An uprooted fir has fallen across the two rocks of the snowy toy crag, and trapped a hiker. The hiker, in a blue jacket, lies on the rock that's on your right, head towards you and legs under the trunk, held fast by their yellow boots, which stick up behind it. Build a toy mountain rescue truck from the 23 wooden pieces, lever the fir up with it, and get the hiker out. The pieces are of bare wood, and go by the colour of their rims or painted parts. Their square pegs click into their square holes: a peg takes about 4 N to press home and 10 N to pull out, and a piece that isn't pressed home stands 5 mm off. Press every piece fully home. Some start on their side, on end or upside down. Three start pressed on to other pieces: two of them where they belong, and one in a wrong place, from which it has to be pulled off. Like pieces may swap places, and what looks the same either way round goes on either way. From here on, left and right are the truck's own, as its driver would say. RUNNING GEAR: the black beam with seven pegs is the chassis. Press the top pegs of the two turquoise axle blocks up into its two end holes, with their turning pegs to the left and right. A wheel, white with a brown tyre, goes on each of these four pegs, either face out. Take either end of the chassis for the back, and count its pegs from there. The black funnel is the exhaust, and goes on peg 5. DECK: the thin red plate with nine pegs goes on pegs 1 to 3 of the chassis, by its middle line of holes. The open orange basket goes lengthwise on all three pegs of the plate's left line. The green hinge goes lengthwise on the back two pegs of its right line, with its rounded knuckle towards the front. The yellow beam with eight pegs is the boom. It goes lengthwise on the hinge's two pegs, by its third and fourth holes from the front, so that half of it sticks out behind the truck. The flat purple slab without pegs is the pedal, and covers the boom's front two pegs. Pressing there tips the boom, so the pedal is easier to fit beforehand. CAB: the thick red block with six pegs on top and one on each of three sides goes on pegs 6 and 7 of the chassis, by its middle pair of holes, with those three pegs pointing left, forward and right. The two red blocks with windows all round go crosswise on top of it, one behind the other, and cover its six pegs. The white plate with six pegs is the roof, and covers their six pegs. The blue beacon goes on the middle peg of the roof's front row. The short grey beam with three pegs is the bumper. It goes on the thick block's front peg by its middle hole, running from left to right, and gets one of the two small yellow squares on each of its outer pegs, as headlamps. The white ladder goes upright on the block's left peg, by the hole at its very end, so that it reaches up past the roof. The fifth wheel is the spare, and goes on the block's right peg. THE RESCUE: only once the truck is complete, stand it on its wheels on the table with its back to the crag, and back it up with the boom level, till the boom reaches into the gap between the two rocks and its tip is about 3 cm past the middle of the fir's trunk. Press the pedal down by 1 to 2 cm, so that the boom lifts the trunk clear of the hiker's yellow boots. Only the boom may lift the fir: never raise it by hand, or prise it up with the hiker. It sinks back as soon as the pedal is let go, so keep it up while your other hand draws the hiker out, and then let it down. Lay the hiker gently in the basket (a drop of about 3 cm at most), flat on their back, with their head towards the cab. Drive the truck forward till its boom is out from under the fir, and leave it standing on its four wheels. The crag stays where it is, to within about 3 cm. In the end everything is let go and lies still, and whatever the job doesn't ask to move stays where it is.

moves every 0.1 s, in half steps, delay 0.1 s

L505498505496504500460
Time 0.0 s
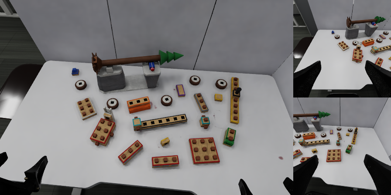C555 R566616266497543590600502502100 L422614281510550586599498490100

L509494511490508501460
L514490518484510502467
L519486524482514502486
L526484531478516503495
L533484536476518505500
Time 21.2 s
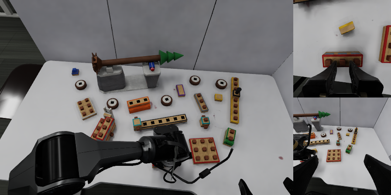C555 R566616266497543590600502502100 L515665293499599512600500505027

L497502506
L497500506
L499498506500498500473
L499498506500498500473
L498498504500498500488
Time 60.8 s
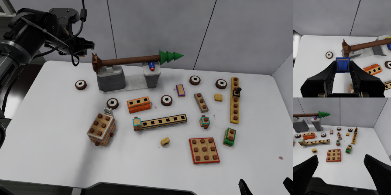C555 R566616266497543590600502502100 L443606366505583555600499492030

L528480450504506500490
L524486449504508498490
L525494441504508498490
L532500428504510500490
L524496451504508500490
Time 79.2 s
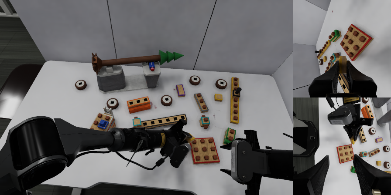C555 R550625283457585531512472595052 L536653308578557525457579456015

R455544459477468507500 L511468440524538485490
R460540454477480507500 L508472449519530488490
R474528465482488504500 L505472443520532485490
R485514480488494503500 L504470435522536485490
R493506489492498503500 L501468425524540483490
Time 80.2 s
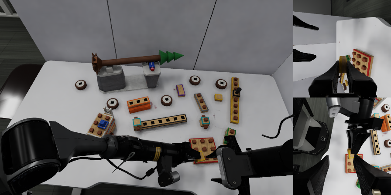C555 R543632279452587513494482598052 L538645289593538500462593500015

L493480455509520489490
L493482461507516491490
L494484464505514491490
L492484467505514491490
L492484467505514493490
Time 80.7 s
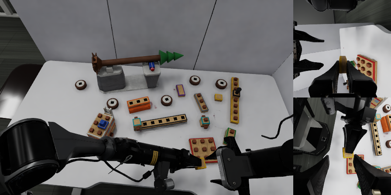C555 R543632278451586512494483598052 L537643284594532492469594510015

L492486467505512493490
L492486467503512494490
L492488471501510494490
L495488478500508496490
L496490482500506496490
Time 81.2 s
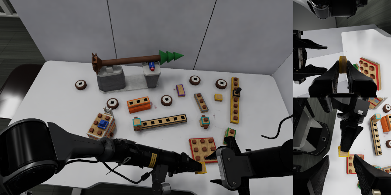C555 R543632278451586512494484598051 L537642280595530488472595514015

L496490484
L496490486
L496492486
L497494488
L497496492
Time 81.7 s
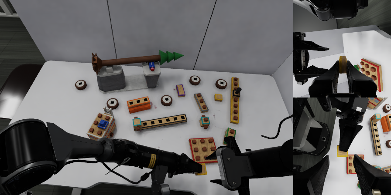C555 R543632278451586512494484598051 L536641279595529486474595515015

L497498494
hold
hold
hold
hold
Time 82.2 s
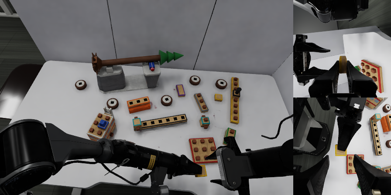C555 R543632278451586512494484598051 L536641278595528485474595515015

R492514501500498500494
R484524502500498500494
R482530504
R487524510
R491518509
R491516509
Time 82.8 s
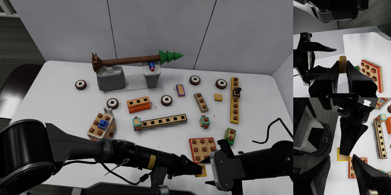C555 R540637277451586509493486599046 L536641278595528485474595515015

R491516509
R493514509
R493514507
R493514507
R495510507
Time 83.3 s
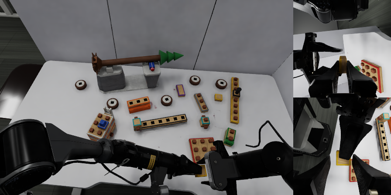C555 R538640278451587508493486599046 L536641278595528485474595515015

R499506506
R501502506
R501502506
R501502506502500498460
R500500504502500498460
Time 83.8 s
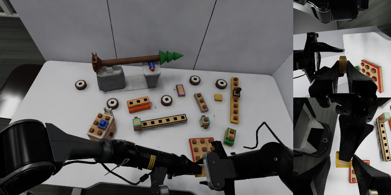C555 R538641279451586509493486599031 L536641278595528485474595515015

R500500502502500498470
R502500502502500500470 L500500504
R502500502502500500470 L500500504
L500500504
L502498504
L502500504
L500500504
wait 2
L502498500500500500514
L502500500500500500514
L502500502500500500511
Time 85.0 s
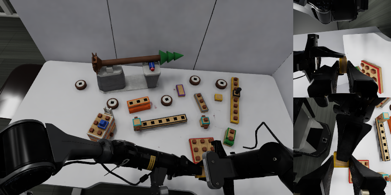C555 R537641278451587509493486599031 L536641278595528485474595515022

hold
hold
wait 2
R513498509498504498490 L482498504
R528496517498508498490 L465494508
R529484543496518496490 L447490508
